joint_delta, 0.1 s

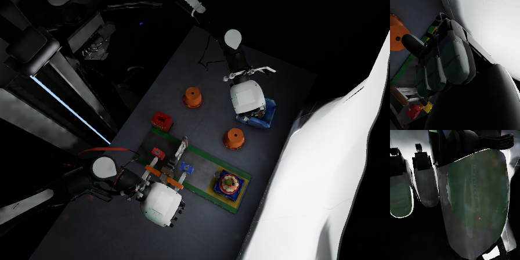R joints -14 -71 53 -78 -59 28, 472 -98 120, 12 45 -88, -99 16 -5, 11, tips 34 90 70, 35 54 75, 22 75 8, 38 73 -4, 53 71 -16. L joints 15 -56 90 100 -33 -6, 550 290 142, -4 -4 -100, 67 -74 0, 30, tips 27 -101 79, 26 -45 81, 19 -74 16, 35 -73 4, 52 -73 -8. Camera 571 -108 850, -18 32 -93, 87 49 0

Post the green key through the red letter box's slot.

R506457507508398529489t500500500i500500500 L500500500500500500505t500500500i500500500
